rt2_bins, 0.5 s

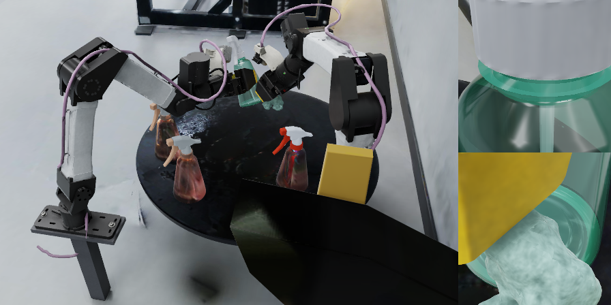R 371 -100 200, 36 46 -81, 82 -57 4, 43. L 418 -31 208, 77 -63 -10, -51 -70 50, 61. Camera -655 -185 838, 76 14 -64, 18 -98 0

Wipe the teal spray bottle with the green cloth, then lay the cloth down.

0 128 130 129 128 128 128 152 128 127 128 128 128 131 104
